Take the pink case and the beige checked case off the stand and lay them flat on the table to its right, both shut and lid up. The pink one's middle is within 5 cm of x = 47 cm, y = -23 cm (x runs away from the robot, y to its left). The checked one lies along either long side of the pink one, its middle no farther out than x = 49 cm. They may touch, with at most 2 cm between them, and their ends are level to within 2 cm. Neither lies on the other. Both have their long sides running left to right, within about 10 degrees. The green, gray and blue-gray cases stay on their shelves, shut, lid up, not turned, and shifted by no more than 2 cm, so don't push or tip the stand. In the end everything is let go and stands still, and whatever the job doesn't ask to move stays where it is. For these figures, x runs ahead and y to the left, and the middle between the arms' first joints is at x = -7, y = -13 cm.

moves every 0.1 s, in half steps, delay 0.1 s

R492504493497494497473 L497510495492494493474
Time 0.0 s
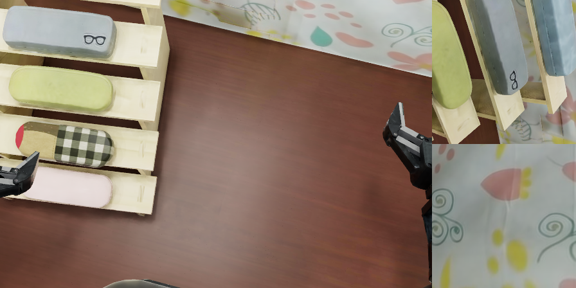C576 R578662310509529595600500491107e558656175 L435661298542557570586499449107e405631178

R483508487496486491473 L496518491486488485474
R473514481495480485480e569478468 L489524488481480478480
R468518476492476483500e581472466 L486530485476474475495e513516505
R465520471489470478500 L485530487476472473500e510514508
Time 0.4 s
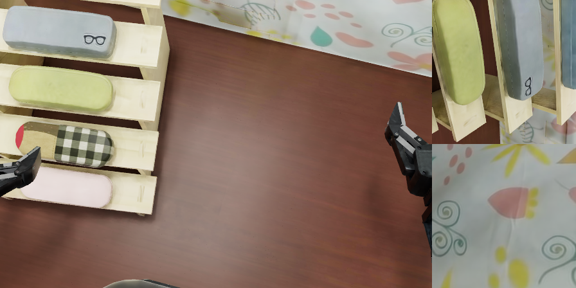C576 R574664307500532595600491503080e566653172 L435666295543560567590478462081e410635179

R461520470489468478500 L477536480472474474500
R458520468489468478500 L480534482474472473500
R458520468489468478500 L480532486476470473500
R459520470491468479500 L482532485473472471500e528530525
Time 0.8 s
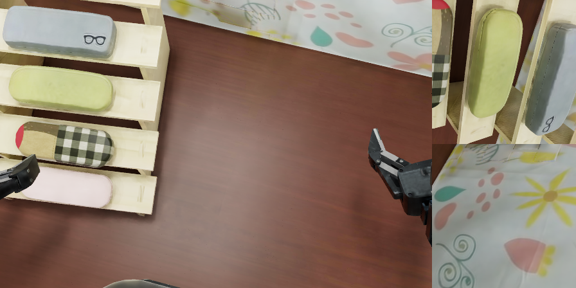C576 R566668301484540590593477527080e580647168 L431674289543566562588454487081e415641183

R461520470491468479500 L481530488475472469500e516524525
R460522468489470478500 L475536481473472471500
R458520468489468478500 L482534482473470471500
R459518470489468480500 L481536480471472472500e481486490
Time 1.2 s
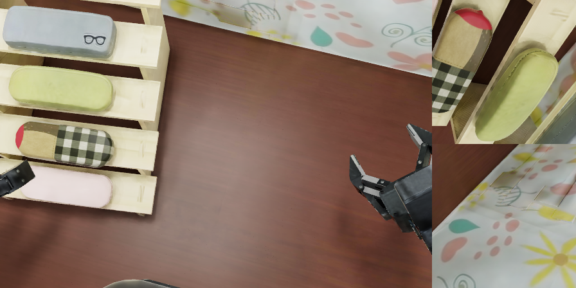C576 R558672296473548583583467546080e589641168 L429680286546567558577438511081e419645186

R463516473491468479500 L481538478471472470500e461468474
R461516472491468477500 L483544469469474470500
R461516472491468477500 L486546466467474470500
R459514472491468479500 L487544470469474470500e458458475
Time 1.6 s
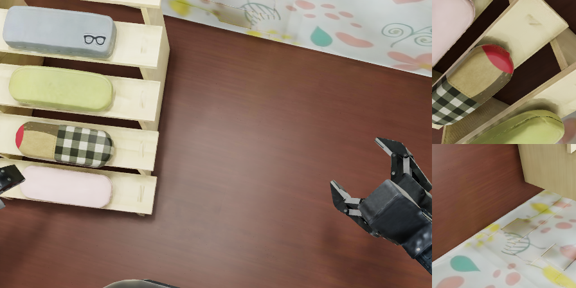C576 R549676289462561570561459568080e600635172 L425687282550568553553427543081e413640182

R461516474491470479500 L490544472469474470500e450452476
R461514474493468479500 L490546465467476472500
R461514474493468479500 L493546469469476472500
R464512475491470479500 L496542480474478475500e467474499
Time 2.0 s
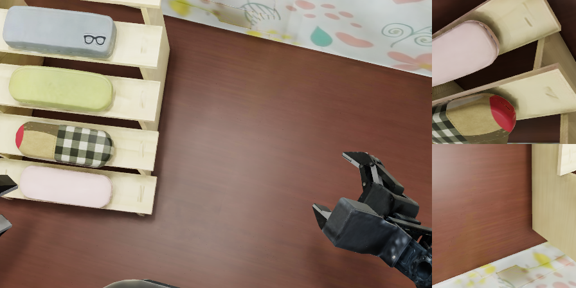C576 R542680283458571557538457582080e606632179 L423695277555567550527429566081e407634180

R465510479492472483500 L499538486477482478500e460472503
R472506486497478486500 L508534488482490485500
R479508486497482488500 L511534495490496494500
R488504492496490493500 L509516502e487496507
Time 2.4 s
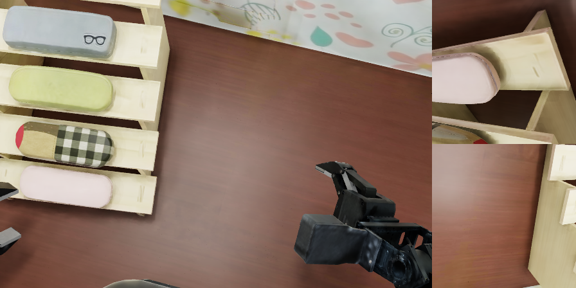C576 R536683278458578546519458589080e608631185 L424702276558566547513436575081e403631180

L503504503e486492503
R498498502
hold
hold
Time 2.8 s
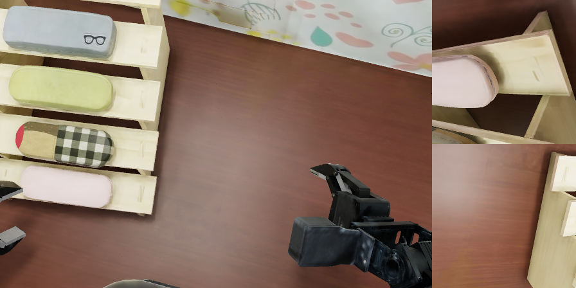C576 R536683278458579545517458589080e608631187 L424703276558566547513436575081e402632181

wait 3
L515514511
L528526523500498500500
L538534533
L541538536503498497500e494520528
L539536536e486514530
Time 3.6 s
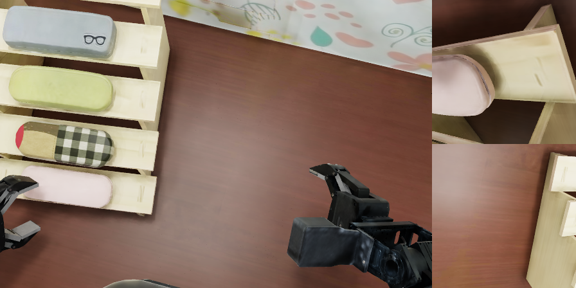C576 R536683278458579545517458589080e608632187 L430709282557566549510435575081e403636185

L536536525
L532528524
L526522523502498500500
L518518518e491504516
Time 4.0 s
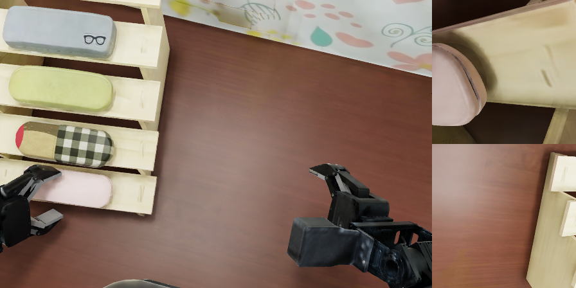C576 R536683278458579545517458589080e608632187 L436716286557566549511435575081e403638189

L518514515e483500516
L509508504
L504504501
L498502492498500500500
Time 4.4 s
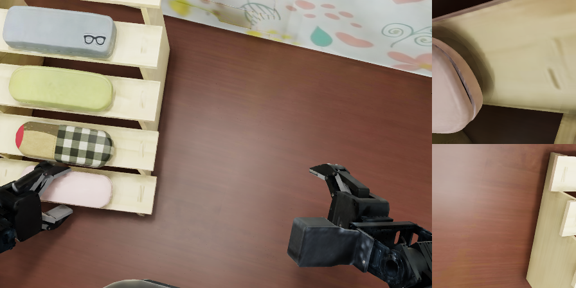C576 R536683278458579545517458589080e608632187 L438718288557566549510435575081e402639191

L498502482494500501500
L497500476490500500500
L497500476488500501500
L495500479488500503500e484482491
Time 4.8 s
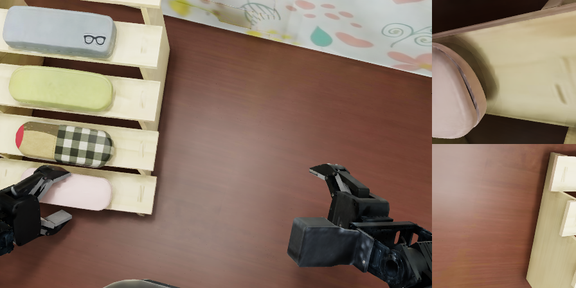C576 R536683278458579545517458589080e608632187 L438717284558568545510439579081e401637190

L495500479491500504500e482480492
L498502482495502503500
L500504490
L501504504
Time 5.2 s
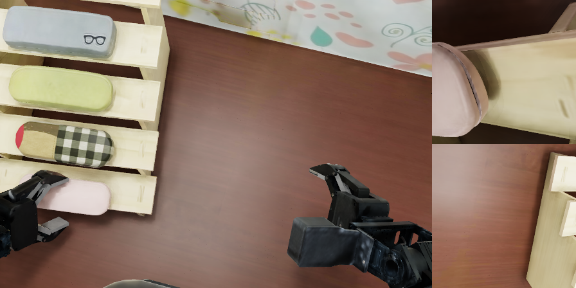C576 R536683278458579545517458589080e608632187 L438717282556570543511442581081e399635189

L501504514
L501502512
L501500506
hold
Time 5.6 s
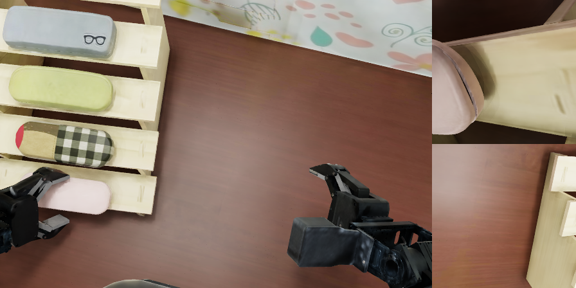C576 R536683278458579545517458589080e608632187 L438717283556571542512443581081e398636190

hold
L495496505490498500500
L490492508480498502500
L488488511480500504489
L488488513480500504489
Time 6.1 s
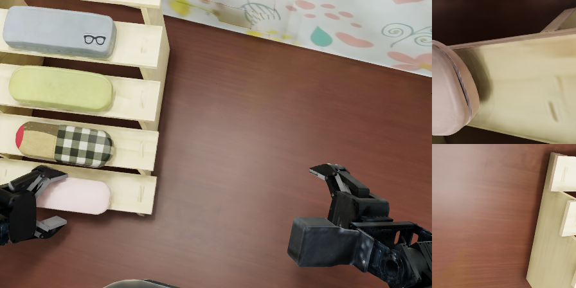C576 R536683278458579545517458589080e608632187 L436717283555577533512454588078e398636192

L492492510490500502489
L498494509500500500495
hold
hold
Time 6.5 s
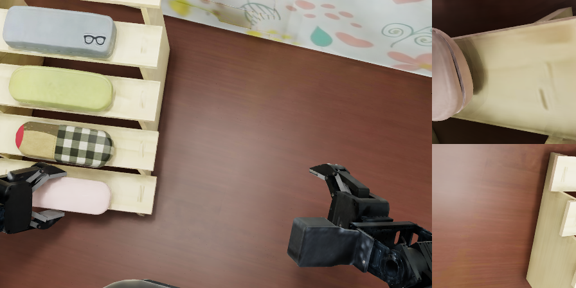C576 R536683278458579545517458589080e608632187 L435716285554579530512458590067e396637193

hold
hold
L500498502500500500460
L500498502500500500460
L500500500500500500460
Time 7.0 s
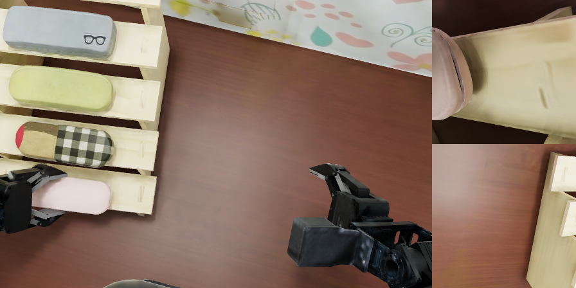C576 R536683278458579545517458589080e608632187 L435716285554579529512458590060e396637193

L500500502500500500460
L500500500500500500460
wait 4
L499478496
L498458492
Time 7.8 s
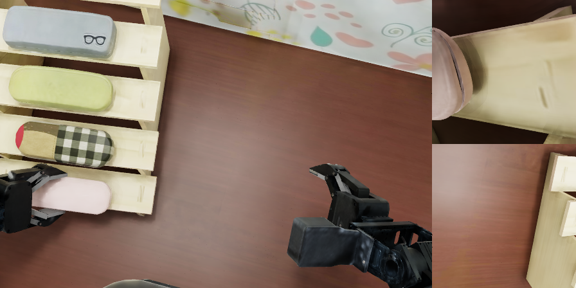C576 R536683278458579545517458589080e608632187 L435714285554579529512458590060e396636192

L498448490
L497450488
L498470492
L500492498
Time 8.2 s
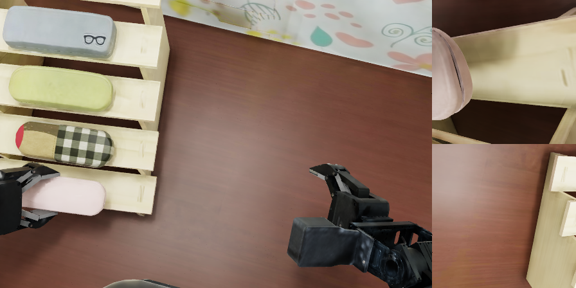C576 R536683278458579545517458589080e608632187 L435705283554579530512458590060e396633189

hold
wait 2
L520492487
L538484475
L568478466
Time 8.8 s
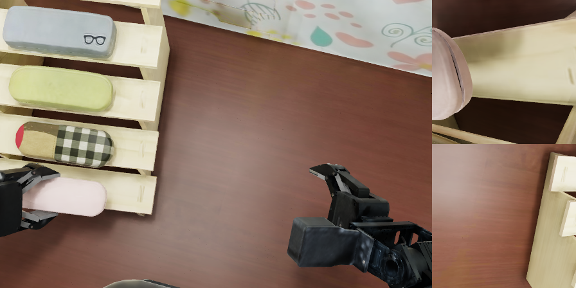C576 R536683278458579545517458589080e608632187 L438703281554579530512458590060e398632186

L589476468
L615474475501502496490e520500481
L627474480501504496490e516508497
L634478485500508498490
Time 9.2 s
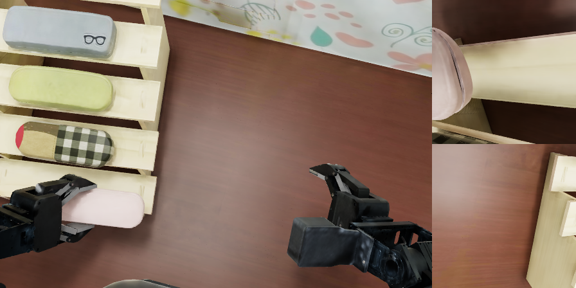C576 R536683278458579545517458589080e608632187 L458700276553579530513458590060e405634182

L638478496
L641476508501504496490e540552534
L640478514501504494490e538556551
L635482519503506495490
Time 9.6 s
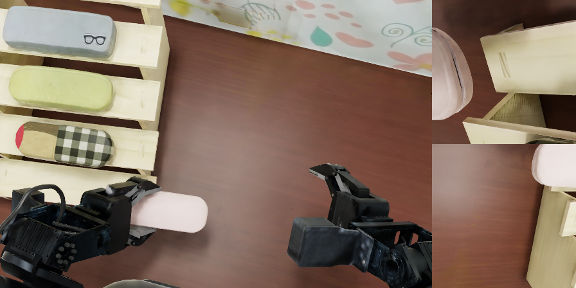C576 R536683278458579545517458589080e608632187 L484697277554580528515459590060e414643187

L632486524501504496490
L619490529e560554567
L608492534501504496490e545546576
L587496532504506499490
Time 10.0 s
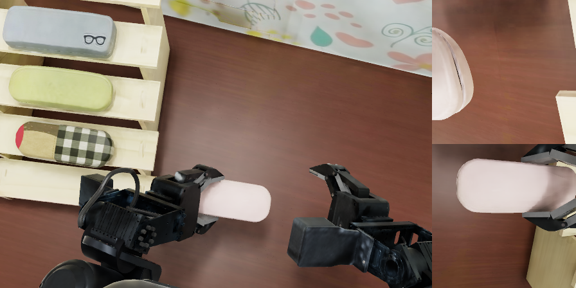C576 R536683278458579545517458589080e608632187 L507696282555579527516459590060e426653198

L574496531
L557498526e523520556
L546498523e505518560
L523498513
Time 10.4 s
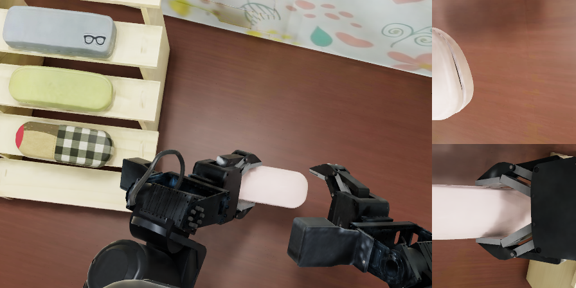C576 R536683278458579545517458589080e608632187 L519696287555579527516458590060e432657207

L509498504
hold
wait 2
R488516511
R476532522
